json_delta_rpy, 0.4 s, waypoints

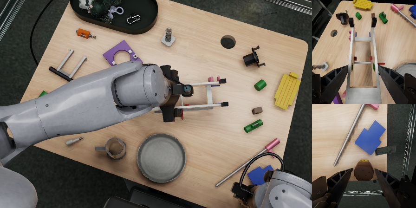R 177 -214 39, 1 -1 -100, -11 -99 1, 55. L 371 59 95, 34 -29 -89, -90 -39 -21, 68. Camera 93 23 937, 27 9 -96, 33 -95 0

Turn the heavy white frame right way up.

{"right": {"position": {"x": 0.0, "y": 0.2, "z": 0.2}, "rotation": {"roll": 0.0, "pitch": 0.0, "yaw": -0.1}}, "left": {"position": {"x": 6.5, "y": -4.0, "z": 8.4}, "rotation": {"roll": -0.7, "pitch": -0.7, "yaw": -0.4}, "grip": 0.35}}
